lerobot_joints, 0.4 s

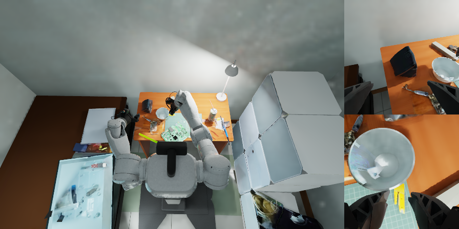R joints -38 -96 65 -40 -44 31 72, 557 30 63, 12 38 -92, 96 -28 1, 33. L joints 91 -82 -116 -117 26 52 -61, 465 302 180, 79 -23 -58, -27 -96 1, 79. Camera -180 -24 1301, 50 3 -87, 3 -100 -2
{"right_j1.pos": -38.0, "right_j2.pos": -95.8, "right_j3.pos": 65.1, "right_j4.pos": -40.1, "right_j5.pos": -44.2, "right_j6.pos": 31.2, "right_j7.pos": 71.6, "right_grip.pos": 42, "left_j1.pos": 90.7, "left_j2.pos": -82.1, "left_j3.pos": -115.8, "left_j4.pos": -116.7, "left_j5.pos": 26.0, "left_j6.pos": 51.7, "left_j7.pos": -61.3, "left_grip.pos": 100}

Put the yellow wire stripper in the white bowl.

{"right_j1.pos": -36.8, "right_j2.pos": -97.2, "right_j3.pos": 66.0, "right_j4.pos": -33.9, "right_j5.pos": -43.5, "right_j6.pos": 28.2, "right_j7.pos": 68.3, "right_grip.pos": 43, "left_j1.pos": 90.7, "left_j2.pos": -82.1, "left_j3.pos": -115.8, "left_j4.pos": -116.7, "left_j5.pos": 26.0, "left_j6.pos": 51.7, "left_j7.pos": -61.3, "left_grip.pos": 100}
